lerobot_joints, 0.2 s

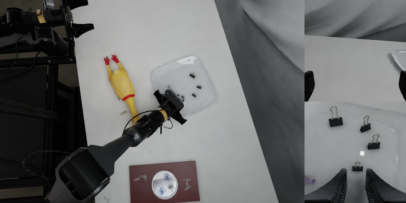R joints 29 125 -64 0 -18 0, 459 -37 38, 70 40 -60, 49 -87 0, 22. L joints 11 1 -1 -3 17 0, 182 309 196, 98 5 -18, 6 -100 5, 100. Camera 319 -160 757, 4 19 -98, 98 -21 0
{"right_j1.pos": 29.4, "right_j2.pos": 125.0, "right_j3.pos": -63.9, "right_j4.pos": 0.5, "right_j5.pos": -18.5, "right_j6.pos": -0.4, "right_grip.pos": 22, "left_j1.pos": 10.8, "left_j2.pos": 0.9, "left_j3.pos": -0.9, "left_j4.pos": -2.6, "left_j5.pos": 16.6, "left_j6.pos": 0.2, "left_grip.pos": 100}

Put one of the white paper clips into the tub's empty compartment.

{"right_j1.pos": 27.6, "right_j2.pos": 114.7, "right_j3.pos": -56.4, "right_j4.pos": -0.7, "right_j5.pos": -9.6, "right_j6.pos": 0.7, "right_grip.pos": 22, "left_j1.pos": 10.8, "left_j2.pos": 0.9, "left_j3.pos": -0.9, "left_j4.pos": -2.6, "left_j5.pos": 16.6, "left_j6.pos": 0.2, "left_grip.pos": 100}
